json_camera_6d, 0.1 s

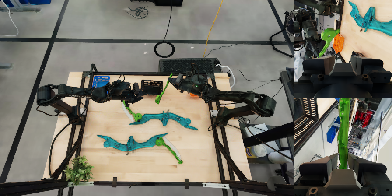R 137 -107 953, -83 -38 42, -33 -28 -90, 17. L -23 -12 939, 88 2 47, -41 52 75, 35. Camera 1035, 1 -42 -91
{"right": {"position": [0.137, -0.107, 0.953], "rotation": [-0.458, 0.882, -0.112, -0.329, -0.285, -0.900], "gripper": 0.017}, "left": {"position": [-0.023, -0.012, 0.939], "rotation": [0.231, 0.853, -0.469, -0.412, 0.522, 0.747], "gripper": 0.035}}

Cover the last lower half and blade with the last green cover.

{"right": {"position": [0.116, -0.095, 0.947], "rotation": [-0.443, 0.872, -0.208, -0.206, -0.324, -0.923], "gripper": 0.000}, "left": {"position": [-0.008, -0.015, 0.930], "rotation": [0.200, 0.869, -0.452, -0.300, 0.494, 0.816], "gripper": 0.036}}
